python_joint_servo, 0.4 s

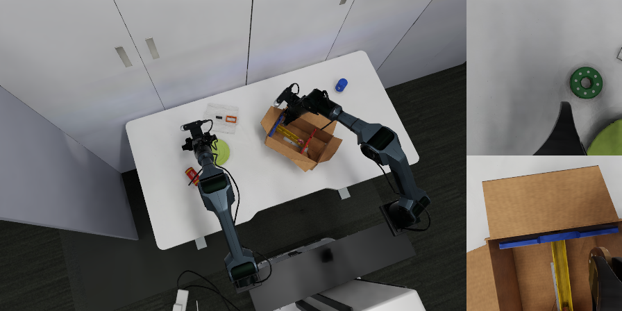R joints 24 137 -113 3 51 -10, 493 -62 178, 25 18 -95, 55 -83 -2, 9. L joints -1 141 -91 6 11 -6, 548 310 68, 51 1 -86, 2 -100 0, 53. Camera 48 321 1455, 26 -9 -96, -32 -95 0
right.servo_j([0.420, 2.390, -1.981, 0.061, 0.898, -0.178])
right.gripper.move(0.009)
left.servo_j([-0.010, 2.469, -1.587, 0.105, 0.191, -0.108])
left.gripper.move(0.053)

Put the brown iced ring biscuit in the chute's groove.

right.servo_j([0.414, 2.447, -1.966, 0.158, 0.976, -0.344])
right.gripper.move(0.005)
left.servo_j([-0.011, 2.469, -1.587, 0.108, 0.191, -0.108])
left.gripper.move(0.054)
